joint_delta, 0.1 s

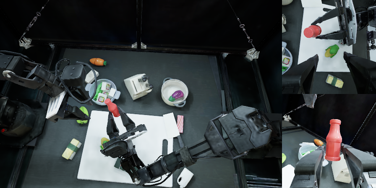R joints 23 39 -2 -98 92 103, 5 58 187, 88 45 13, 36 -83 42, 29. L joints 3 -29 33 -13 46 -2, -17 134 249, -15 -64 -75, -97 -6 25, 46. Camera -218 -26 787, 44 0 -90, 4 -100 2

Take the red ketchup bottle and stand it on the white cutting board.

R517528474480524490471 L512512472487526504499
